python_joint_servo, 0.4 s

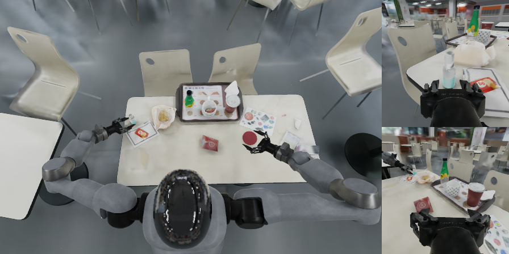R joints -83 -15 -7 104 71 32 -26, 381 -331 176, 57 68 -47, 77 -64 0, 101. L joints 26 -24 59 -58 -71 -29 43, 527 362 25, 58 -69 -44, -77 -64 0, 58. Camera -18 -14 1363, 36 0 -93, 1 -100 1
right.servo_j([-1.450, -0.256, -0.124, 1.820, 1.239, 0.550, -0.456])
right.gripper.move(0.101)
left.servo_j([0.448, -0.423, 1.027, -1.010, -1.243, -0.502, 0.746])
left.gripper.move(0.058)

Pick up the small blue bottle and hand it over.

right.gripper.move(0.102)
left.servo_j([0.443, -0.447, 1.027, -0.996, -1.237, -0.495, 0.734])
left.gripper.move(0.060)
